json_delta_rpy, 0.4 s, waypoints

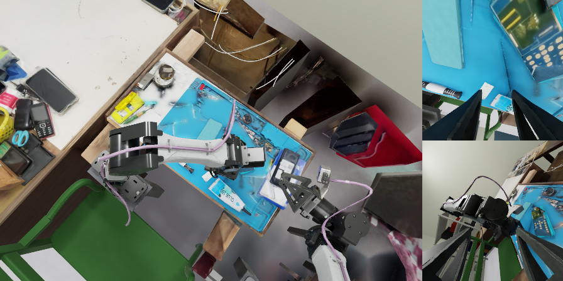R 295 -98 219, 1 100 0, 47 0 -88, 72. L 236 66 44, -4 5 -100, 34 -94 -6, 47. Camera 112 7 963, 19 15 -97, 64 -77 0

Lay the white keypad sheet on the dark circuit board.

{"right": {"position": {"x": 0.0, "y": 0.0, "z": 0.3}, "grip": 0.81}, "left": {"position": {"x": -19.6, "y": 7.4, "z": 9.3}, "rotation": {"roll": -2.1, "pitch": -2.1, "yaw": -18.6}, "grip": 0.47}}
